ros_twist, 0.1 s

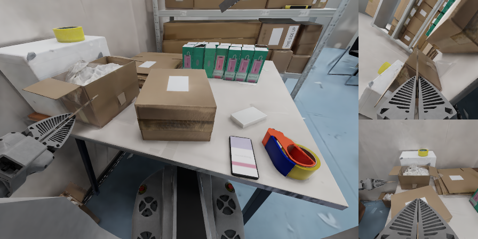R 255 -101 1153, 28 79 -55, 94 -35 -2, 0. L 109 354 901, 99 -10 -7, -11 -56 -82, 3. Base. Camera -233 27 1162, 78 0 -63, -1 -100 -2

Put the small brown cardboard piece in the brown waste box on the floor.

right_twist: {linear: {x: 0.000, y: 0.000, z: 0.000}, angular: {x: 0.00, y: 0.00, z: 0.00}}
right_gripper: {position: 0.000}
left_twist: {linear: {x: -0.207, y: 0.180, z: -0.104}, angular: {x: 0.17, y: 0.45, z: 0.43}}
left_gripper: {position: 0.000}
cmd_vel: {linear: {x: 0.000, y: 0.000}, angular: {z: 0.00}}
